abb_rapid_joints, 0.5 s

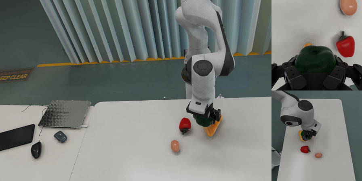R joints -18 17 15 -124 -5 139 -19, 556 -33 120, -2 2 -100, -46 -89 -1, 71. Camera 1228 -120 1028, -69 -20 -70, -7 98 -20
MoveAbsJ [-18.4,16.7,14.8,-124.3,-4.6,138.9,-18.5], vmax, fine, tool0;
g_MoveTo 70.9;

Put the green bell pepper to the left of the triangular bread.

MoveAbsJ [-11.3,12.6,17.5,-130.3,-6.2,142.3,-5.6], vmax, fine, tool0;
g_MoveTo 31.5;
